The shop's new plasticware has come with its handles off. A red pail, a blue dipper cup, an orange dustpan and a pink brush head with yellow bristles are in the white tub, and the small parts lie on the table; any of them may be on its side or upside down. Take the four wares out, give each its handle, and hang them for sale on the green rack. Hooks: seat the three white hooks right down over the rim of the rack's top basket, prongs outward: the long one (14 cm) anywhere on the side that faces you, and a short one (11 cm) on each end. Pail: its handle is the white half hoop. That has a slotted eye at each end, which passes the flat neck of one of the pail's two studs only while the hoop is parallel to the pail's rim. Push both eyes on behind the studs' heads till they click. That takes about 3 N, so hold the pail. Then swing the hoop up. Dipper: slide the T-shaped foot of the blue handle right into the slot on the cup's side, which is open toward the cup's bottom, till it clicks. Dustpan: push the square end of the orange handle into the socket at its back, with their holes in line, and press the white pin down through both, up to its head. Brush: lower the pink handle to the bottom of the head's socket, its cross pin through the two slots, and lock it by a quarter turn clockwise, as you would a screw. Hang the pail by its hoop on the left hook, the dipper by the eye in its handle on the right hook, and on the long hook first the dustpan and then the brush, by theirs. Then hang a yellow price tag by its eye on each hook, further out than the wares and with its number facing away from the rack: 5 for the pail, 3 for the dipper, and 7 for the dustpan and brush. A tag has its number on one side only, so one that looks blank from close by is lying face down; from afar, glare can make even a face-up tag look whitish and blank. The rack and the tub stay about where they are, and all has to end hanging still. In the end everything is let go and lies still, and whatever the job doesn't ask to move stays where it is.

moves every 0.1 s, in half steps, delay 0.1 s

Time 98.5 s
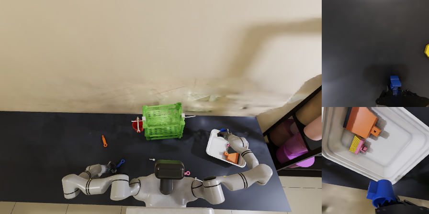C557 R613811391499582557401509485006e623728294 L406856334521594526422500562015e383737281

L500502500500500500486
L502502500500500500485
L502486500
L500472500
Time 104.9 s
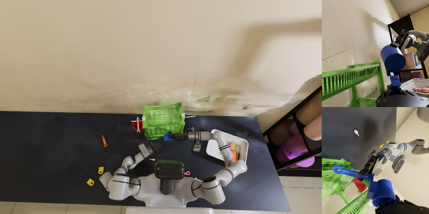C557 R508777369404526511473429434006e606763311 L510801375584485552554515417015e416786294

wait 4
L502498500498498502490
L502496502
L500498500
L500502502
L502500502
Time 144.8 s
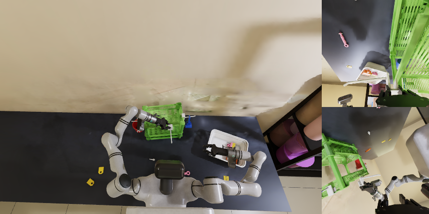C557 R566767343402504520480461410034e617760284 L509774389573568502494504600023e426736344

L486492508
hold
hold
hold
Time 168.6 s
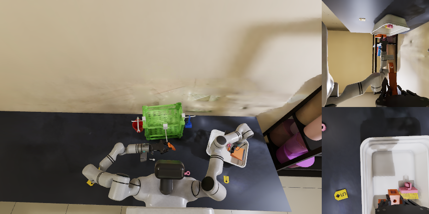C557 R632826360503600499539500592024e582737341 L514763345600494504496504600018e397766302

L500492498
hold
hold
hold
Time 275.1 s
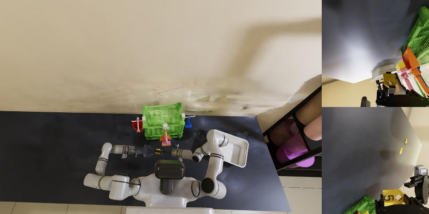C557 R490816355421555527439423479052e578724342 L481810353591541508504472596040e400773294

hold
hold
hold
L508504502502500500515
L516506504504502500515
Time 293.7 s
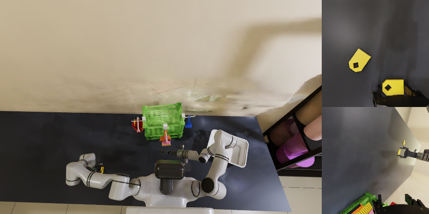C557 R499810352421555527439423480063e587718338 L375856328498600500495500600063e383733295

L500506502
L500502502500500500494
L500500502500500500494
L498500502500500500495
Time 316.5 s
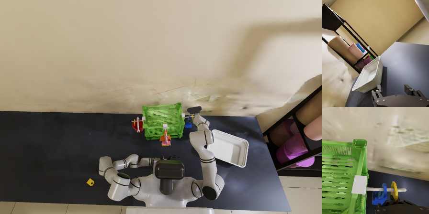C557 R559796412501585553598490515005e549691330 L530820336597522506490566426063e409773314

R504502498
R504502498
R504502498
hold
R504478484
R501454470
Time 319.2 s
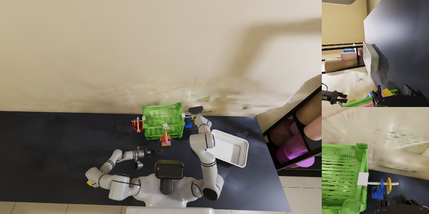C557 R560787406501585553598490514039e547684323 L494824357591534522463593509063e399771297

L336572502539512553500e481486448
L322576488533514557500e481484446
L309576472525514559500e483480446
L297570459517514560500e485478448
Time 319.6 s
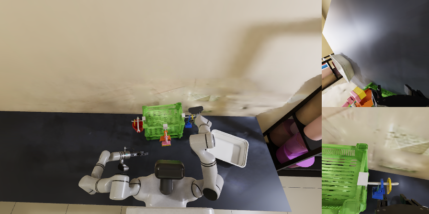C557 R560787406501585553598490514039e547684323 L460838357576559528435566538063e395768286

L291560443509514560500e487478450
L290550427501512558500e489478450
L294536413495510554500e491476454
L302522402489510550500e493476456
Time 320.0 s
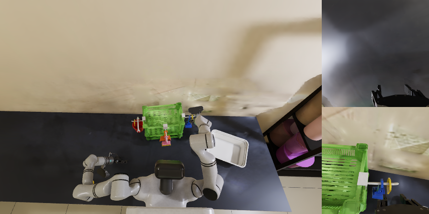C557 R560787406501585553598490514039e547684323 L417849346548584526419531549063e392763277

L316508394485508546500e495478460
L333496392483506542500e497478462
L353488391481504536500e497480466
L376480397481502530500e499482472
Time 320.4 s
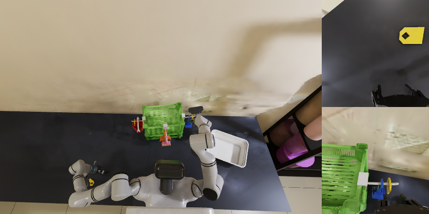C557 R560787406501585553598490514039e547684323 L385850328523596517416511553063e391759270

L398478408483500524500e499484476
L422478424486500518500e500486482
L445482443488500512500e500490488
L469490465492500508500e500494494
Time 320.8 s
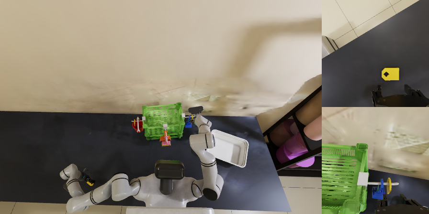C557 R560787406501585553598490514039e547684323 L362845309504600505415501553063e391756265

L488496486e500498496
L498500496
hold
hold
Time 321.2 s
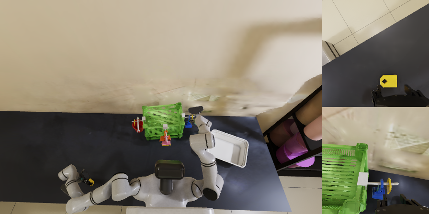C557 R560787406501585553598490514039e547684323 L359844306501600503415500553063e391756264

hold
L500512498
L502524500
L504532502
L504528504
L504526502
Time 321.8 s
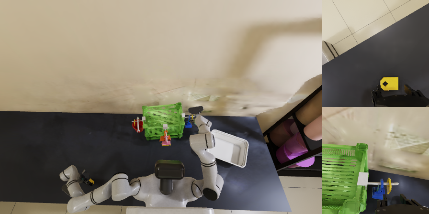C557 R560787406501585553598490514039e547684323 L359848306501600502415499553063e392758265

L504528502
L504532502
L502532504
L502520504
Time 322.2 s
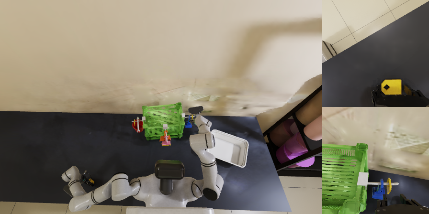C557 R560787406501585553598490514039e547684323 L359853306501600502415499553063e393760266

L504512504
L502512502
L502510500
L502506502
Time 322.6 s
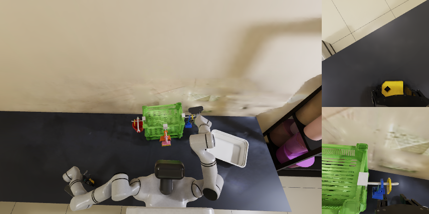C557 R560787406501585553598490514039e547684323 L359856306501600503415500553063e393761267

L502504502500500498494
L502502500500500498494
hold
hold
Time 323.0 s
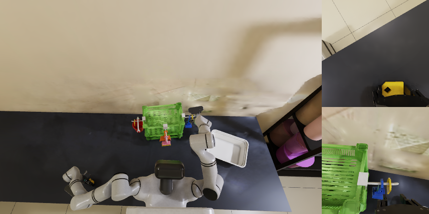C557 R560787406501585553598490514039e547684323 L359857306501600503415500553059e393762268

hold
hold
L502500500500500500460
L502500500500500500460
L502502500500500500460
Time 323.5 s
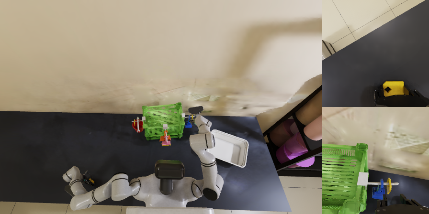C557 R560787406501585553598490514039e547684323 L359857307502600503415500553052e393762268

L502502498500500500460
L502502498500500500460
L500486498
L500472500
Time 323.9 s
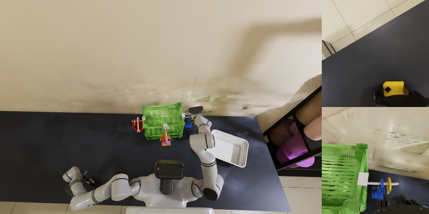C557 R560787406501585553598490514039e547684323 L360857306502600503415500553052e393761267

L496450498
L496438498
L496432496
L496432496
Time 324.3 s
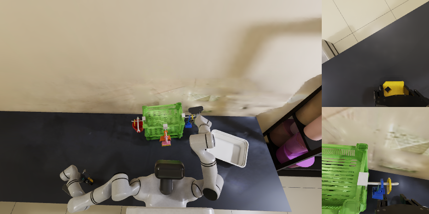C557 R560787406501585553598490514039e547684323 L360847307502600503415500553052e392757265

L496460496
L496486496
hold
hold
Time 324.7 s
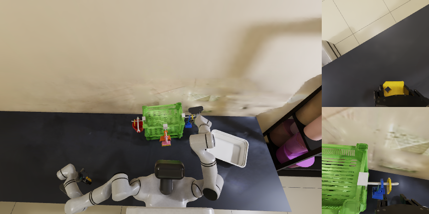C557 R560787406501585553598490514039e547684323 L360840306502600503415500553052e390754263

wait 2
L521502524504500496490e500506508
L584504586516504482490e502524522
L674498664531512461490e509548544
L763470710541520443490e517566564
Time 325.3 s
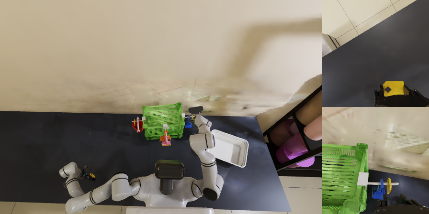C557 R560787406501585553598490514039e547684323 L371840318510599510416503554052e391756266

L681472630525516461490e513544544
L717440613525524455490e519548554
L809386615527534437490e534562577
L736404583523530451490e527546561
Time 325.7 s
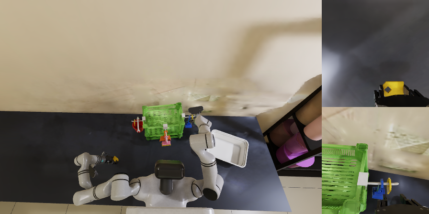C557 R560787406501585553598490514039e547684323 L418829347546585525428519567052e394766277

L721388525517536454490e535542561
L774340484515550442490e552548581
L702376481513540458490e539534561
L653392445509538468490e539526553
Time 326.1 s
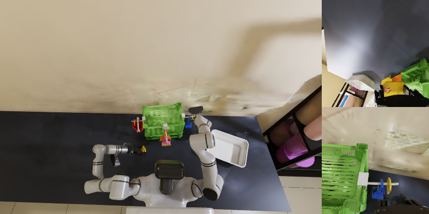C557 R560787406501585553598490514039e547684323 L468803352579559517459531586052e402776291

L660374406507548466490e549526559
L648374389507552466490e553524561
L578432426504532482490e535514535
L531474469502514492490e516506514
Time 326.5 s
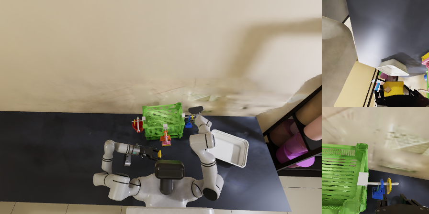C557 R560787406501585553598490514039e547684323 L495781336591541494492533594052e410780301

L508494494
hold
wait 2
R496496490498492500500e508492494
R483484466492474496500e522478480
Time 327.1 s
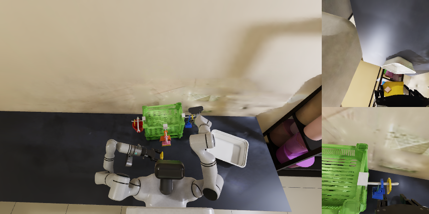C557 R560787406501585553598490514039e547684323 L497779334591539491496532594052e412780303

R467472437488454494500e537460461
R456464415488438492500e549452447
R454464405490436494500e553456443
R460470415492442496500e549466449
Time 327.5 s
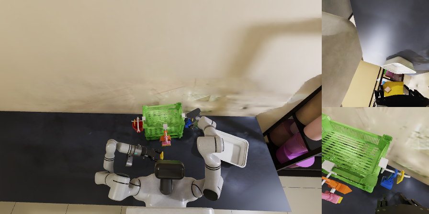C557 R553782392489589543586486550039e555677316 L498779333592539490496532595052e412780303

R473480443496462498500e535480465
R489490476498484500500e516492484
R496496494
hold
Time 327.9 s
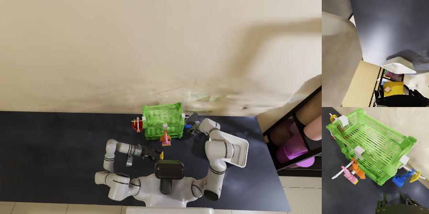C557 R549779382481591537572487569039e561673309 L498779333592539490496532595052e412780303

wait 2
R498502498e498500500
R490502496500492498500e498500502
R478502491500480496500e498502504
R466504485498468496500e498504506
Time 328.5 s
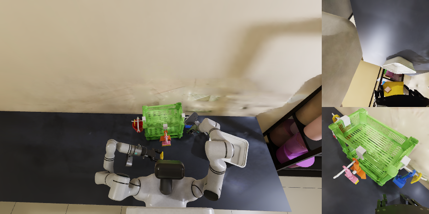C557 R548779382480591537570487570039e561673309 L498779333592539490496532595052e412780303

R460506481498462494500e496504510
R453506477498456494500e496506510
R445504471498446494500e496506512
R443504465498442494500e496508514
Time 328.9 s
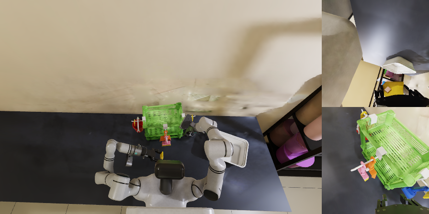C557 R538779378473592529543485589039e560674311 L498779333592539490496532595052e412780303

R441504459500438496500e496508514
R441502455500432498500e496508516
R439498453500430500500e496510516
R443498449502430500500e496510516
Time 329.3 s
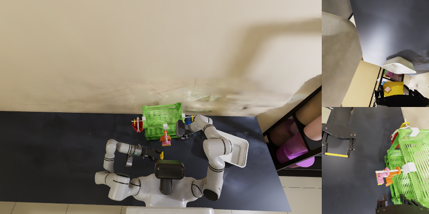C557 R525779370465592514496483599039e560675313 L498779333592539490496532595052e412780303

R447496445504428502500e498510514
R451492445504428504500e498510516
R455490445504430506500e496510516
R459488445504430508500e496510516
